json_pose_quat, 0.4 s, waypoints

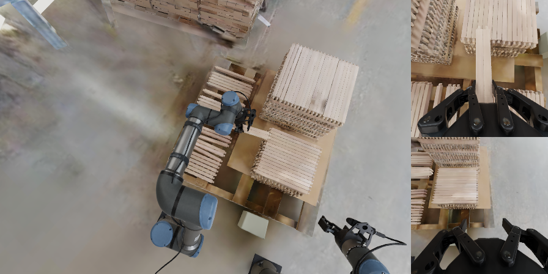R 371 -364 510, 45 -3 -89, 0 -100 3, 88. L 689 126 325, 3 -37 -93, -100 -9 1, 39. Camera 238 162 1439, 27 12 -96, 40 -92 0
{"right": {"position": [0.371, -0.364, 0.510], "rotation": [0.014, 0.973, 0.002, 0.230], "gripper": 0.088}, "left": {"position": [0.689, 0.126, 0.325], "rotation": [0.131, 0.725, -0.662, 0.139], "gripper": 0.039}}

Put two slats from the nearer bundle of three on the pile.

{"left": {"position": [0.677, -0.036, 0.327], "rotation": [0.129, 0.735, -0.650, 0.141], "gripper": 0.000}}
